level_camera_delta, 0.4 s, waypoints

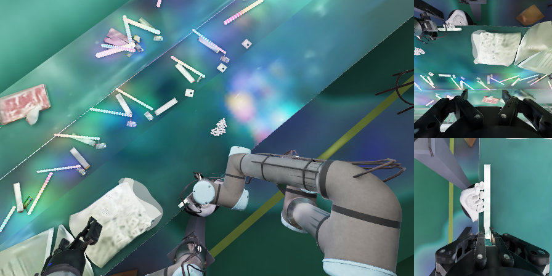R -3 1042 -97, 3 100 2, -66 0 75, 15. L -359 623 -187, -31 87 37, -78 -1 -62, 88. Camera 1059, 0 99 12, 100 0 0

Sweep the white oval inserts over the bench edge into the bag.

R508500492500502500485
